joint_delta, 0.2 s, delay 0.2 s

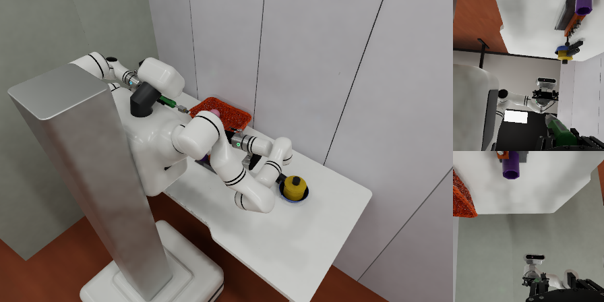R joints 11 100 -90 -86 -69 -91 -87, 223 -28 268, -9 98 -20, -100 -9 1, 35. L joints -2 -80 -89 -68 43 -103 278, 217 177 322, 2 -99 -11, 99 3 -10, 28. Camera -392 -618 1027, 55 43 -72, 62 -79 0

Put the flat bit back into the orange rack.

R443596507435518535578499 L500500500500500500500472
